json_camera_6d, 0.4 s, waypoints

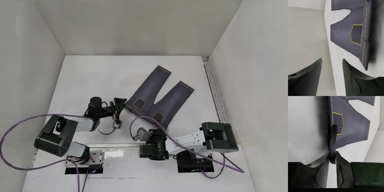R 88 199 910, -12 -47 88, 38 -84 -40, 12. L -116 46 932, 90 -15 40, -20 68 70, 40. Camera 955, 3 -49 -87
{"right": {"position": [0.088, 0.199, 0.910], "rotation": [-0.919, -0.285, -0.274, 0.377, -0.838, -0.395], "gripper": 0.012}, "left": {"position": [-0.116, 0.046, 0.932], "rotation": [0.375, 0.716, -0.589, -0.200, 0.683, 0.702], "gripper": 0.040}}

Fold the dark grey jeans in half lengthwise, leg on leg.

{"right": {"position": [0.076, 0.213, 0.917], "rotation": [-0.903, -0.314, -0.292, 0.404, -0.853, -0.331], "gripper": 0.009}, "left": {"position": [-0.123, 0.058, 0.934], "rotation": [0.379, 0.703, -0.602, -0.213, 0.700, 0.682], "gripper": 0.040}}
